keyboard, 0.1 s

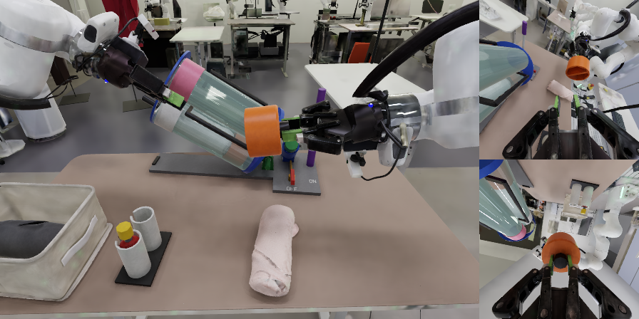R 89 249 462, -99 15 8, -6 19 -98, 33. L -134 219 537, 86 47 -20, 12 -57 -81, 34. Camera 568, -1 57 82, 100 2 0

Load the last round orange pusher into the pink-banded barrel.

R> a12 r6 s1 k1 e1 j3 x32 L> d5 f3 s6 k3 q1 l3
